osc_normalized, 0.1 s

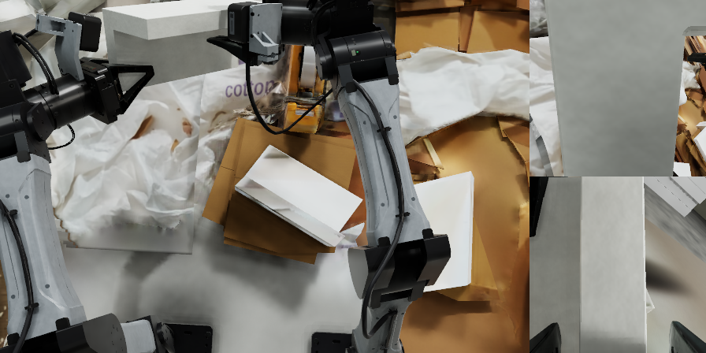R 473 84 353, 13 97 -22, 80 3 60, 60. L 406 192 315, 58 -67 -47, -38 -73 56, 23. Camera 148 2 983, 17 1 -98, 5 -100 0

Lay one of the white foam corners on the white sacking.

[-0.007, 0.006, 0.005, 0.000, 0.000, 0.000, -0.23, 0.000, 0.000, 0.000, 0.000, 0.000, 0.000, 0.66]
